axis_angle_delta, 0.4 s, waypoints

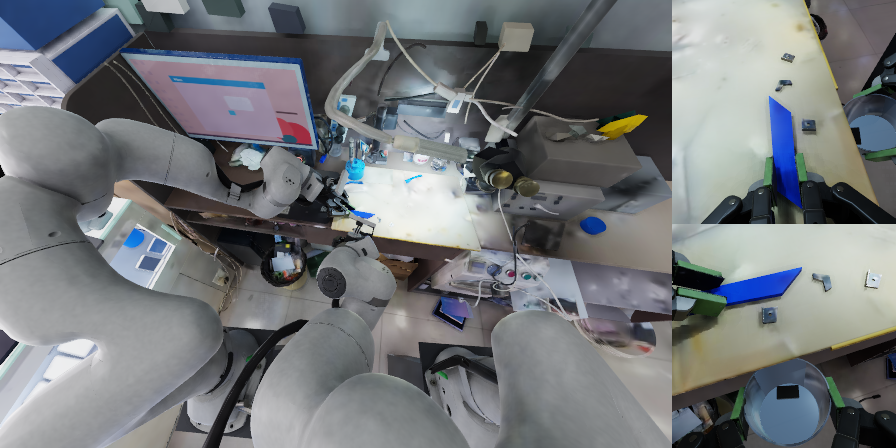R 381 -29 -11, 61 -19 -77, -29 -96 0, 69. L 488 1 22, -12 -74 -67, -99 16 1, 22. Camera 64 3 724, 46 6 -88, 7 -100 -3

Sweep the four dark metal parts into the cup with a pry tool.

right position: -0.1 -0.1 0.1; gripper: 2.9
left position: -4.3 0.9 0.3; rotation: 0.05 -0.15 -0.99 3.3; gripper: 0.0
